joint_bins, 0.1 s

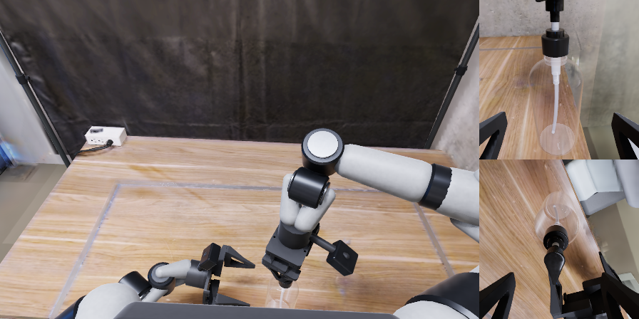R joints -71 51 -62 -127 -38 -88 -64, 260 -74 245, 1 0 -100, -89 45 -1, 72. L joints 22 60 -14 -135 26 -8 -62, 266 2 129, -11 -99 -10, -99 11 -1, 89. Camera -59 14 795, 75 3 -67, 5 -100 2

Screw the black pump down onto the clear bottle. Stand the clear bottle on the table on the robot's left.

140 128 130 125 120 128 124 152 127 113 117 138 112 128 128 252
